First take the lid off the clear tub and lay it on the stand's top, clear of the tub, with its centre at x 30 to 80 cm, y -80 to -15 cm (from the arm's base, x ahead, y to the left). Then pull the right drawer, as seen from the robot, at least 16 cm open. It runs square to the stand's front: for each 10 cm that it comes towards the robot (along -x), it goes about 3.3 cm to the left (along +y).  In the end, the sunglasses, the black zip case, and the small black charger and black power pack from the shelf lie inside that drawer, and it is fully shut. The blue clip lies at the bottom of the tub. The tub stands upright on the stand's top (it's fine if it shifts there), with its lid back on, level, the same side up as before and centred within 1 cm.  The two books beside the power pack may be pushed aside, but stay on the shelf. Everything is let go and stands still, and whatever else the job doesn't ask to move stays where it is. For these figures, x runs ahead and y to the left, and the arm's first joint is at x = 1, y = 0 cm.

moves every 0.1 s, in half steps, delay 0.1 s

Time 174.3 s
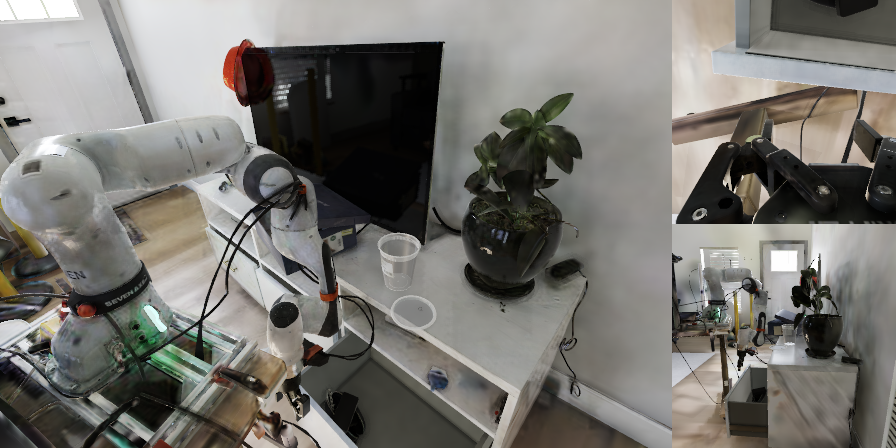C531 R448730377490599491575502434079e454564409

R516524498
R516524498
R514522499
R511518496
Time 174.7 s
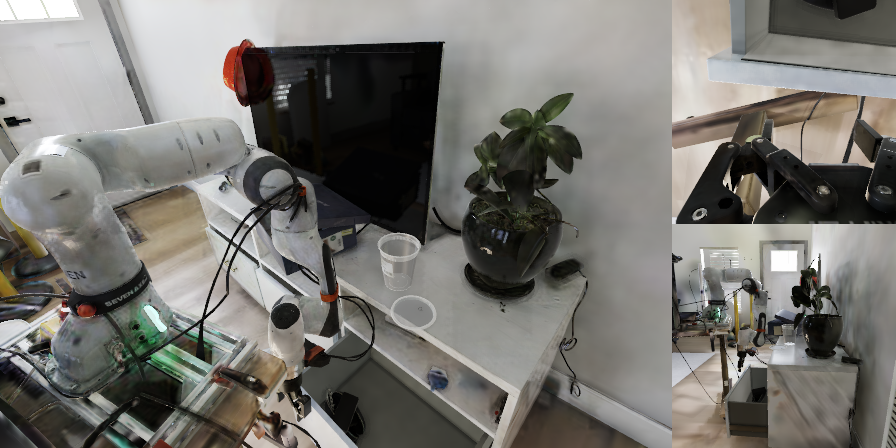C531 R449732377490599492574502433079e453566409

R509510494
R506504493
R503498497
R502496499
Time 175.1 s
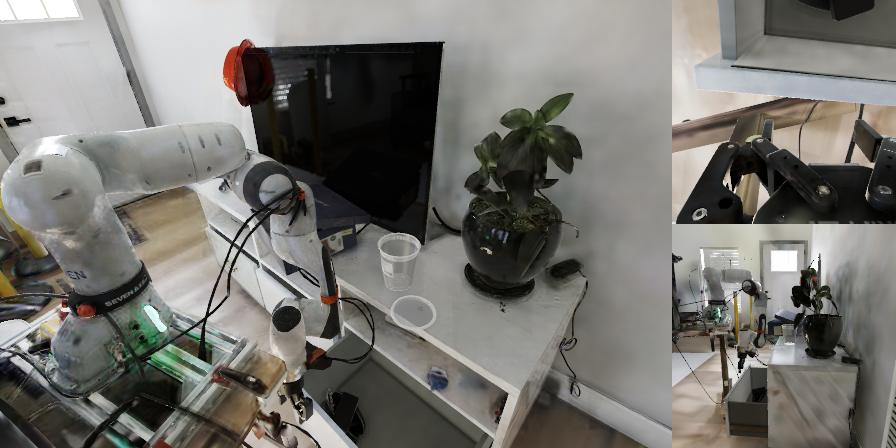C531 R450734376491599491574500433079e453568410

R500494500
R501494502
R499494503
R499496503
R499496503
R499496503
R499496503
R499496503
R518496519507500495500
R536496537512500491500
R557496557518500484500
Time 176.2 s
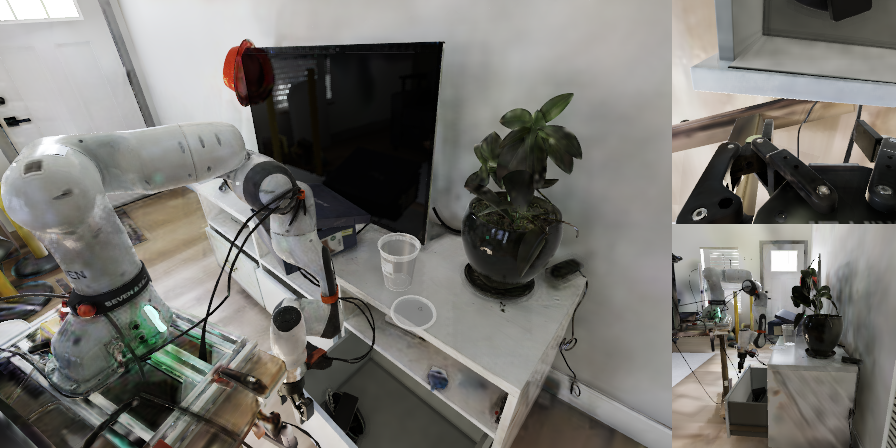C531 R452733377492599491575500433079e452568411

R570498569522502480500
R560498558519500484500
R570500567522498480500
R582500577526498479500
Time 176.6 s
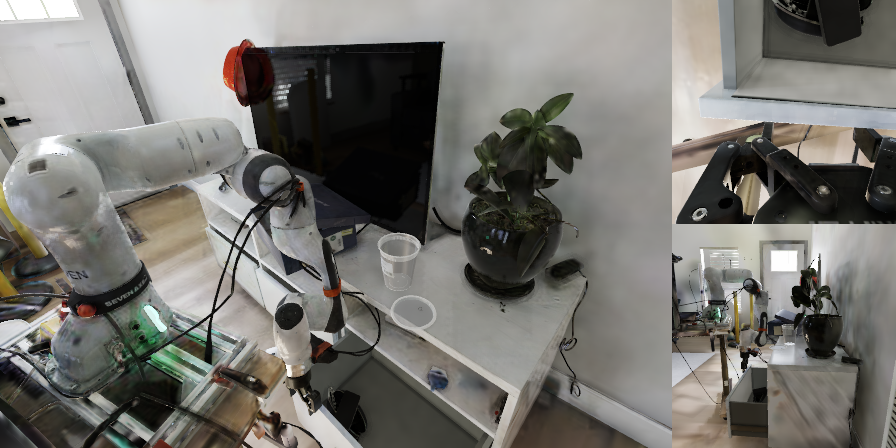C531 R458733383498600498573500432079e451566413

R585500580525496477500
R593500588527496476500
R599498594528496474500
R595498587526496474500
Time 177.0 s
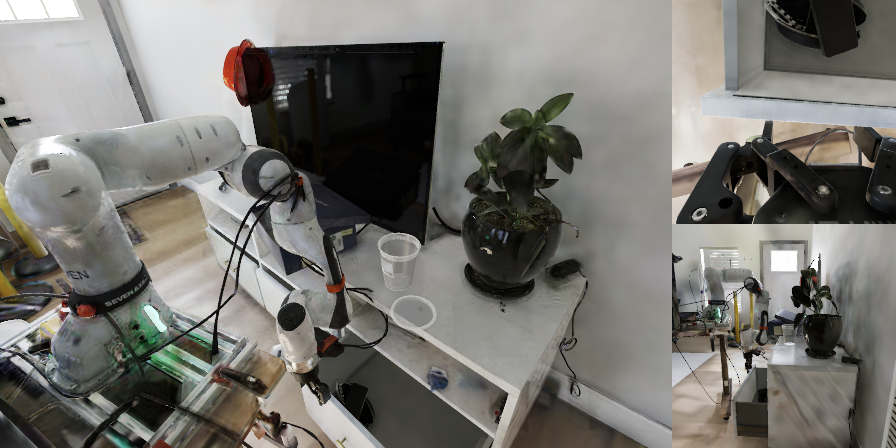C531 R465733390504600506573501432079e451565414

R596498591526496474500
R598498590526496473500
R591498584525496475500
R594498585526496473500
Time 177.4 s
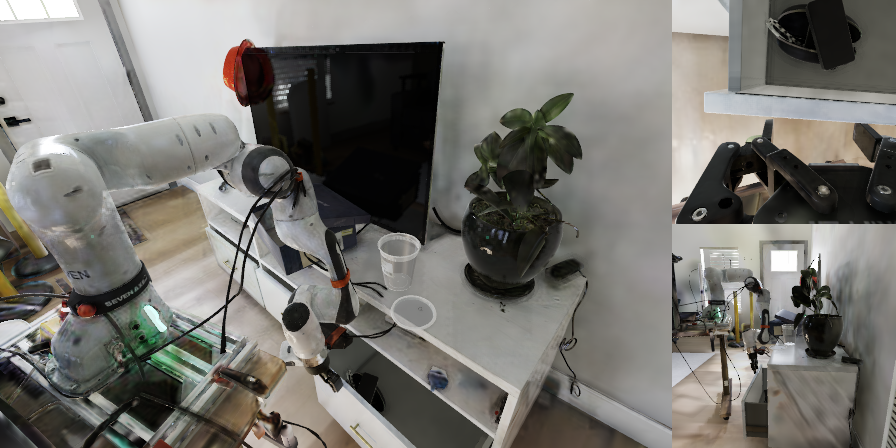C531 R475733400513598516573501431079e450564415

R597498587526496473500
R592500580524496473500
R588500575522496474500e506516483
R580504567521496477500e507518480
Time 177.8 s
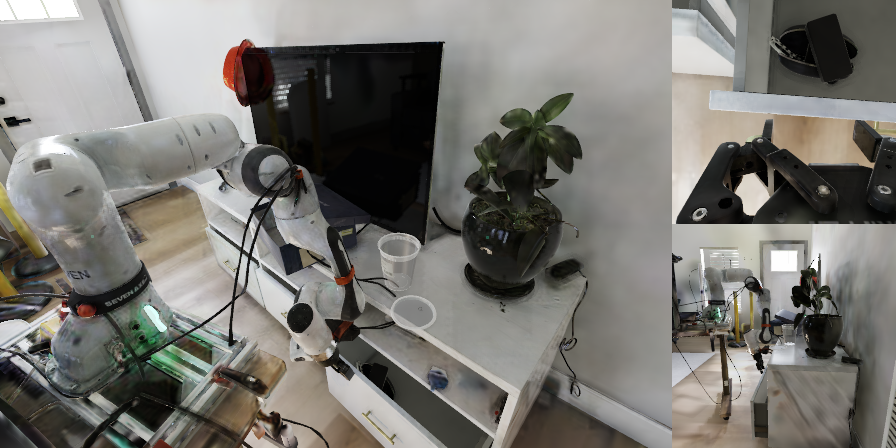C531 R485732410522594525573502432079e450564415

R572506558518496480500
R563508546516498481500
R556510538513498484500
R549510532510498487500
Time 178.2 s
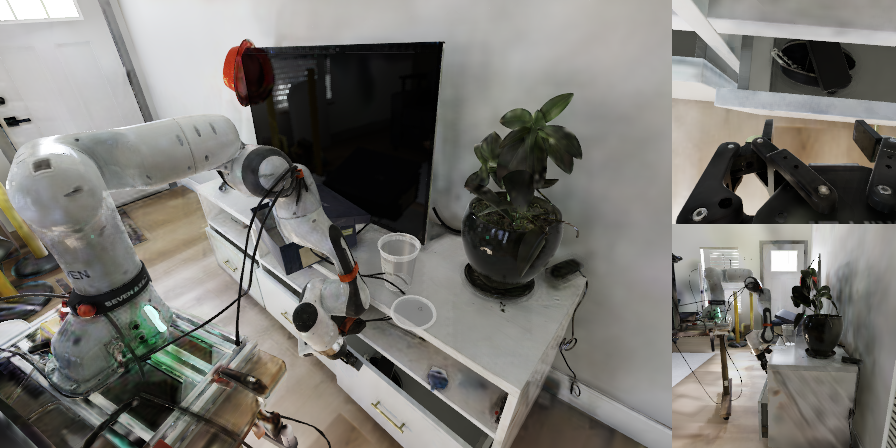C531 R492732417527591532574501433079e450565415

R545512527508498488500
R539510523507500491500e515520468
R537510522507500491500e517520466
R537510522507500491500
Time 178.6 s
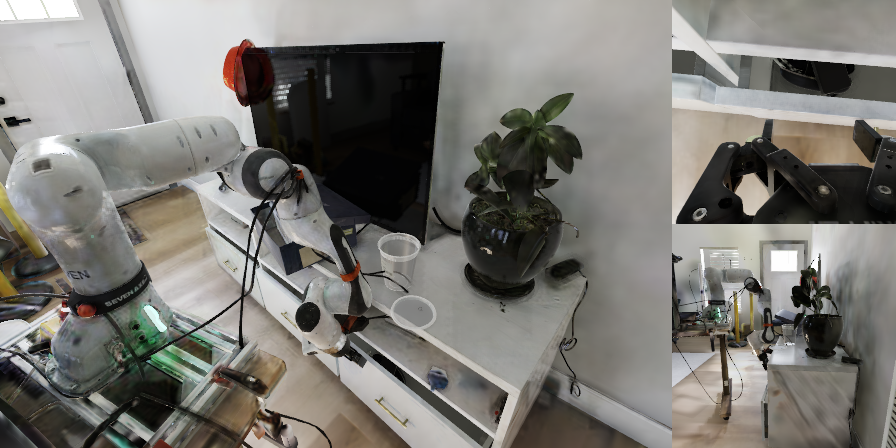C531 R495732420529590534574501433079e451566414

R536510520505500491500
R536510520503500492500
R533510517503498492500
R527510515502498493500
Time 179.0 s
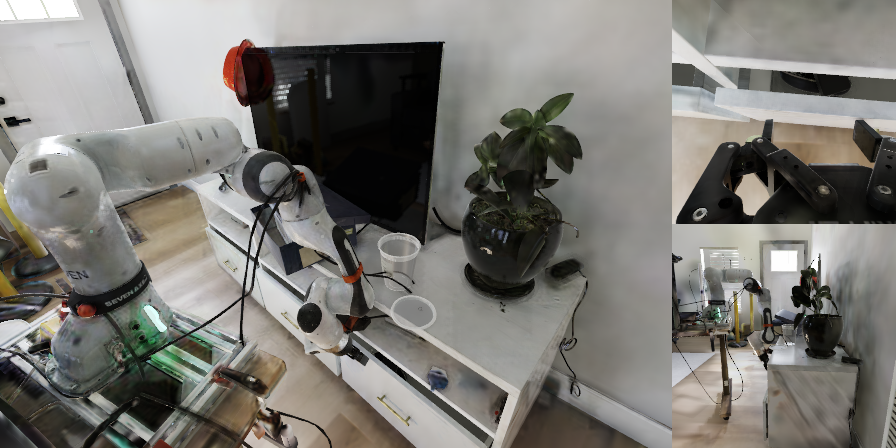C531 R497732421530589535574502433079e452566412

R524510512502498495500
R523510508
R520510507
R520510507
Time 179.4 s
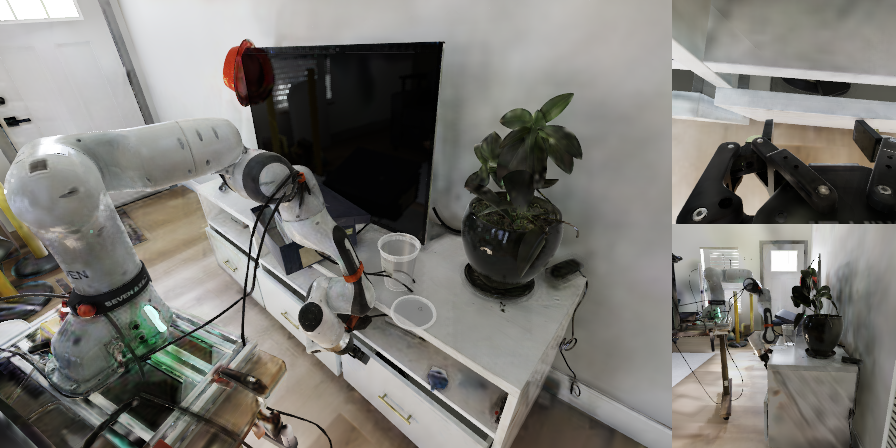C531 R498732422530589535574501433079e452567412

R517510506
R516508507
R514504507
R511500511
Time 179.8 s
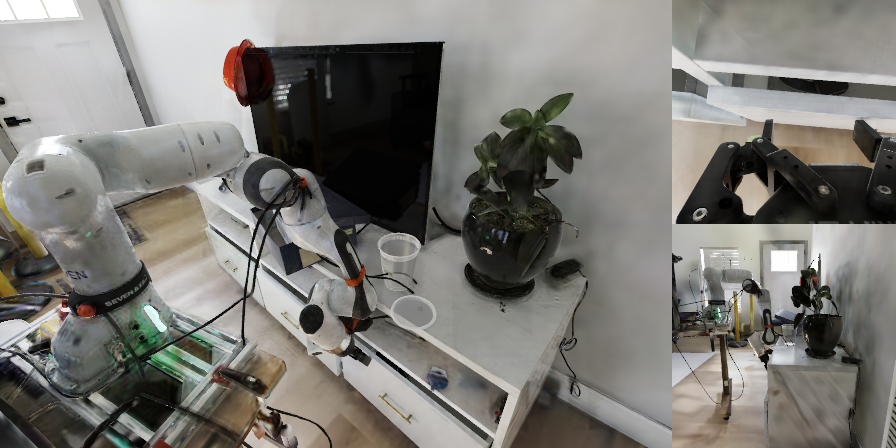C531 R499733421531588535574501433079e452568410

R510498513
R510496513
R510496513
R510496513
R510496513
R510496513
R510496513
R500480489503500497500
R492466464505500496500
R488458449506500493500
